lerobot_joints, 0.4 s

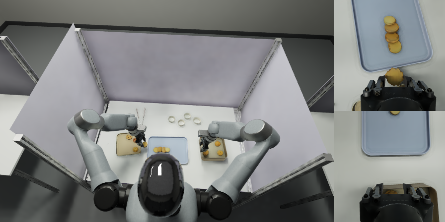R joints -132 -57 52 96 59 -12 -32, 434 -238 78, -1 17 -98, 100 2 0, 48. L joints 140 56 -58 -90 -56 9 37, 449 175 61, -6 -25 -97, -99 16 2, 43. Camera -142 -19 1387, 56 3 -83, 6 -100 1
{"right_j1.pos": -132.0, "right_j2.pos": -56.9, "right_j3.pos": 51.9, "right_j4.pos": 96.1, "right_j5.pos": 58.6, "right_j6.pos": -12.2, "right_j7.pos": -31.6, "right_grip.pos": 47, "left_j1.pos": 139.7, "left_j2.pos": 56.3, "left_j3.pos": -58.4, "left_j4.pos": -89.8, "left_j5.pos": -56.0, "left_j6.pos": 8.8, "left_j7.pos": 36.6, "left_grip.pos": 42}

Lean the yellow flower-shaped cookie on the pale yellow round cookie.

{"right_j1.pos": -130.0, "right_j2.pos": -54.9, "right_j3.pos": 47.7, "right_j4.pos": 94.4, "right_j5.pos": 55.1, "right_j6.pos": -11.1, "right_j7.pos": -33.6, "right_grip.pos": 48, "left_j1.pos": 139.8, "left_j2.pos": 61.4, "left_j3.pos": -60.6, "left_j4.pos": -92.1, "left_j5.pos": -61.9, "left_j6.pos": 16.6, "left_j7.pos": 32.5, "left_grip.pos": 39}
